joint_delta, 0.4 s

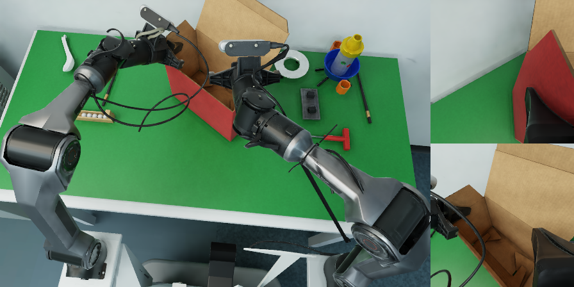R joints 50 99 -84 -56 45 73, 404 -31 268, 85 9 -52, 11 -99 0, 0. L joints -8 109 -83 -56 28 69, 510 131 185, 64 -50 -58, -61 -79 1, 3. Camera -30 1 861, 38 2 -93, 7 -100 0

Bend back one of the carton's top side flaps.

R476520375772656263500 L500500500500500500497
